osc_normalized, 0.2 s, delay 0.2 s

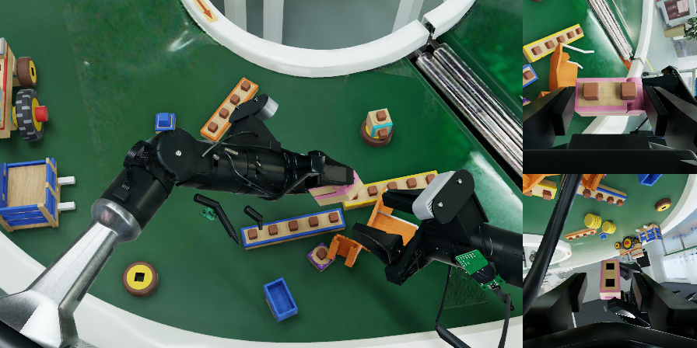R 365 -51 205, 33 81 -49, -85 48 22, 56. L 396 11 213, 30 -79 -53, -12 -58 80, 63. Camera 10 22 1019, 42 9 -90, 20 -98 0

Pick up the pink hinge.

[0.002, 0.000, -0.005, 0.000, 0.000, 0.000, -0.59, -0.003, -0.003, 0.003, 0.001, 0.009, 0.001, 0.37]
